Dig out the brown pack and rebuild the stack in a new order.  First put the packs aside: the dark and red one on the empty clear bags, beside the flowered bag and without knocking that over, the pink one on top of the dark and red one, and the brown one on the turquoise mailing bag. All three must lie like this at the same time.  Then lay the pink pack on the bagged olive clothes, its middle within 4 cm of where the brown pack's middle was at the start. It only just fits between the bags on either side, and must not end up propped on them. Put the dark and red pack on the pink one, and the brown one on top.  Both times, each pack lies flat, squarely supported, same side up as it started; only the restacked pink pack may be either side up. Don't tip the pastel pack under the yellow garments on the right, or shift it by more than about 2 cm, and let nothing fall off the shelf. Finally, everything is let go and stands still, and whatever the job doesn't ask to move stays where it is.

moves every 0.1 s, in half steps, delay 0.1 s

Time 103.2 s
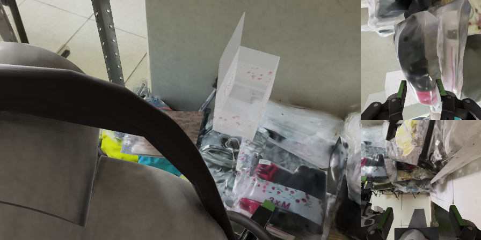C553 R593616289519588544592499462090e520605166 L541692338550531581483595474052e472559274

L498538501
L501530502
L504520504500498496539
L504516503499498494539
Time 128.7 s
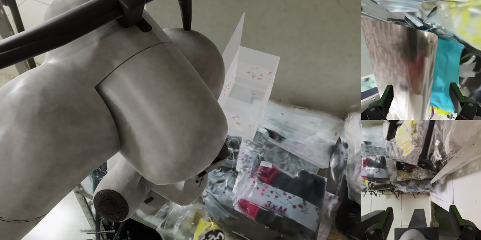C553 R593616289519588544592499462090e520605166 L483730400517563576488578438090e488579321

L497506499
L499504498
L499504498
L500504496
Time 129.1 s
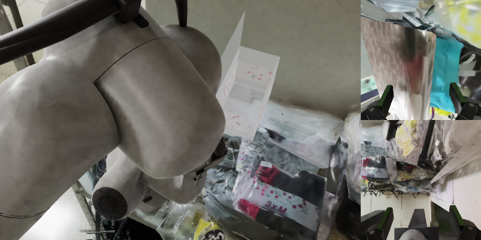C553 R593616289519588544592499462090e520605166 L483731400517564575486577438091e487579322

L500504496
L500504496
L500504496
L500504496
L499504494
L499504494
L498508492505500497500
L497512490514500497500
L496512488524500494500
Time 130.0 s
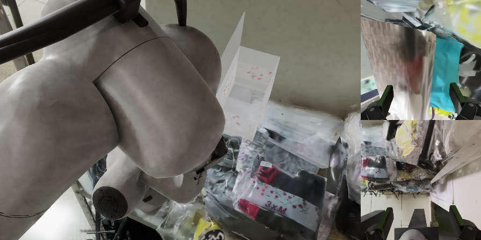C553 R593616289519588544592499462090e520605166 L483731400518563575486577438091e487580322

L495514487530500494500
L494512483533500494500
L493510481535500494500
L492510484529500494500
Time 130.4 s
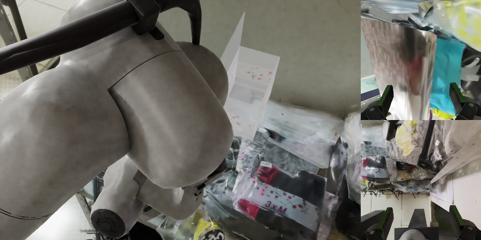C553 R593616289519588544592499462090e520605166 L483731400520553582489585448091e490584322

L492508484523500497500
L491506487514500497500
L490502489510498497500
L491488487515500495500e529526460
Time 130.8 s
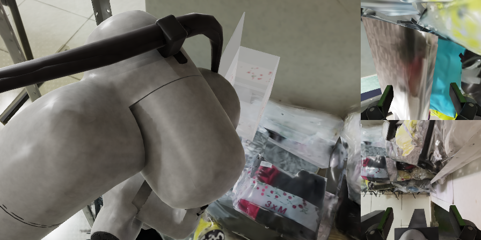C553 R593616289519588544592499462090e520605166 L484732399521545587489589456091e495589319

L493474481521500494500e532528452
L500464478529504490500
L506456477537508488500
L505458484530506489500
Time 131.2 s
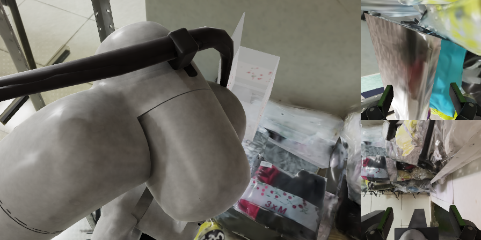C553 R593616289519588544592499462090e520605166 L484731397521539590490592462090e497591317

L500464491522504491500
L497468499516502492500
L494466505514500493500
L494464505512498494500
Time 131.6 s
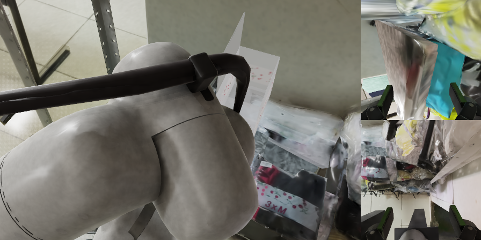C553 R593616289519588544592499462090e520605166 L485731395525533591490594468090e500595314

L494466505512498494500
L496472502511500495500
L497480499507502496500
L497488499
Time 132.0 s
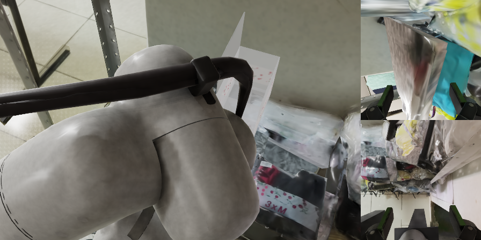C553 R593616289519588544592499462090e520605166 L485727395524528593493596473090e500595312

L498494501
L497498504
L500502504
L499502503
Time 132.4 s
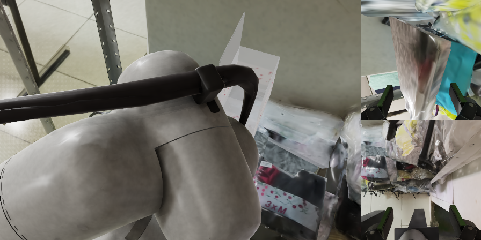C553 R593616289519588544592499462090e520605166 L484726395525527593493596474090e501595310

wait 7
L503500505496500500500
L505498509
L505488511488500504500
L504480512482500505500
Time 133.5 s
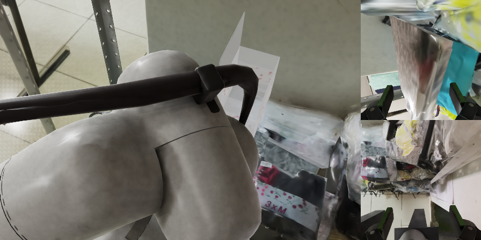C553 R593616289519588544592499462090e520605166 L484726396525527593493596474090e501595311

L503478505480498505500
L503474496480498505500
L500478487483500506464
L498482479486502507464
